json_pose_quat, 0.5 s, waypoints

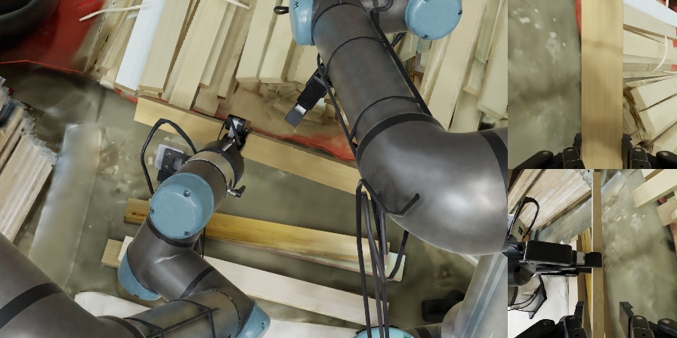R 422 -191 184, -34 67 -66, 57 -42 -71, 42. L 420 -97 136, 56 -41 -72, 58 -43 69, 43. Camera -106 28 1263, 39 -11 -92, -27 -96 0
{"right": {"position": [0.422, -0.191, 0.184], "rotation": [0.409, -0.841, -0.354, 0.029], "gripper": 0.042}, "left": {"position": [0.420, -0.097, 0.136], "rotation": [0.333, 0.827, 0.420, 0.169], "gripper": 0.043}}

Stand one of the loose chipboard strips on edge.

{"right": {"position": [0.405, -0.156, 0.149]}, "left": {"position": [0.424, -0.098, 0.137], "rotation": [0.339, 0.826, 0.415, 0.173], "gripper": 0.003}}
